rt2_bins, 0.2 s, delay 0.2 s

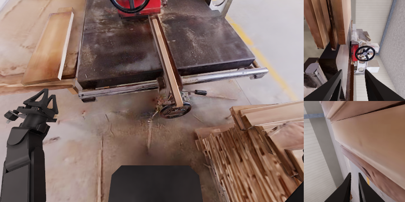R 274 -540 45, 12 -86 -50, 8 51 -86, 12. L 489 407 61, 100 -3 1, -1 1 100, 38. Base. Camera 218 25 481, 50 0 -87, 0 -100 0

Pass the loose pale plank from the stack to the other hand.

0 140 120 134 129 118 121 232 125 115 135 131 126 128 144 128 128 128
